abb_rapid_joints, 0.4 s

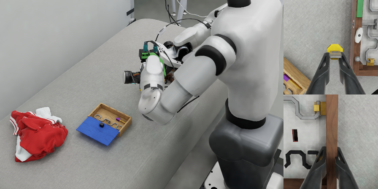R joints -48 -39 77 -2 50 -18 44, 273 -95 36, 39 23 -89, 67 -73 11, 9. L joints -40 31 -58 -14 -36 13 63, 267 50 92, 41 -32 -86, -72 -68 -9, 10. Camera -232 934 895, 38 -67 -64, -87 -50 1
T_ROB_R: MoveAbsJ [-47.9,-39.1,77.3,-1.9,49.9,-18.3,44.4], vmax, fine, tool0;
T_ROB_R: g_MoveTo 9.0;
T_ROB_L: MoveAbsJ [-40.0,31.2,-58.4,-13.8,-36.4,13.0,63.2], vmax, fine, tool0;
T_ROB_L: g_MoveTo 10.3;

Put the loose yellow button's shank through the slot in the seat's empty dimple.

T_ROB_R: MoveAbsJ [-40.8,-53.7,77.4,-12.3,49.7,-17.4,36.8], vmax, fine, tool0;
T_ROB_R: g_MoveTo 0.0;
T_ROB_L: MoveAbsJ [-42.7,15.7,-62.9,4.7,-32.0,13.6,57.9], vmax, fine, tool0;
T_ROB_L: g_MoveTo 0.0;
